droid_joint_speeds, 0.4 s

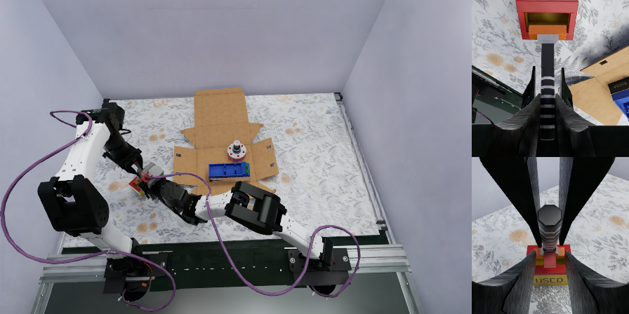R joints 71 136 86 52 20 1, 270 290 118, 63 77 3, 78 -63 -1, 32. L joints 4 97 88 -82 0 -49, 277 299 154, -1 0 -100, 80 -61 -1, 15. Camera -144 -28 913, 53 -1 -85, -3 -100 -1

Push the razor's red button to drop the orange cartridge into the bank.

[0.00, 0.01, 0.00, -0.01, 0.01, 0.00, 0.65, 0.00, 0.00, 0.00, 0.00, 0.00, 0.00, 1.00]
